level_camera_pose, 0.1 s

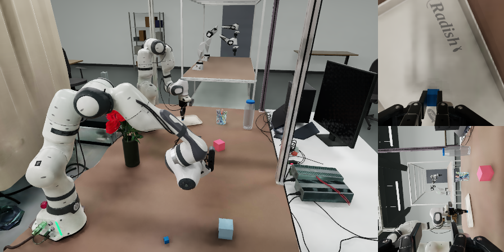R 54 592 1088, 18 0 98, 0 100 0, 48. L -56 823 1983, -2 100 -1, -18 -1 -98, 19. Camera 868, 0 42 91, 100 0 0
R513648522518500598500600500048 L486706746498600499482499402019

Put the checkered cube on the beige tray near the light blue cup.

R513648522518500598499600500048 L487708746500600500482500402000
